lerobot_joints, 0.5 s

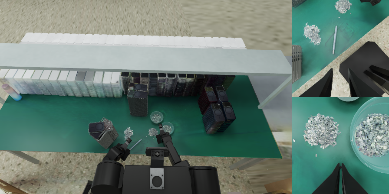R joints -6 2 23 -82 -4 -6 61, 402 -80 46, 42 11 -90, 28 -96 1, 3. L joints -18 -24 -7 127 26 -18 -74, 246 173 192, 40 -31 -86, -63 -78 -1, 27. Camera -108 48 1356, 57 0 -82, 2 -100 1
{"right_j1.pos": -5.8, "right_j2.pos": 2.1, "right_j3.pos": 23.2, "right_j4.pos": -82.1, "right_j5.pos": -4.1, "right_j6.pos": -6.3, "right_j7.pos": 60.6, "right_grip.pos": 3, "left_j1.pos": -18.1, "left_j2.pos": -24.4, "left_j3.pos": -6.8, "left_j4.pos": 126.9, "left_j5.pos": 25.5, "left_j6.pos": -18.0, "left_j7.pos": -74.2, "left_grip.pos": 27}

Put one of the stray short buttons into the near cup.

{"right_j1.pos": -15.3, "right_j2.pos": 6.4, "right_j3.pos": 19.0, "right_j4.pos": -76.7, "right_j5.pos": -10.2, "right_j6.pos": -0.8, "right_j7.pos": 62.3, "right_grip.pos": 0, "left_j1.pos": -18.1, "left_j2.pos": -24.4, "left_j3.pos": -6.8, "left_j4.pos": 126.9, "left_j5.pos": 25.5, "left_j6.pos": -18.0, "left_j7.pos": -74.2, "left_grip.pos": 28}
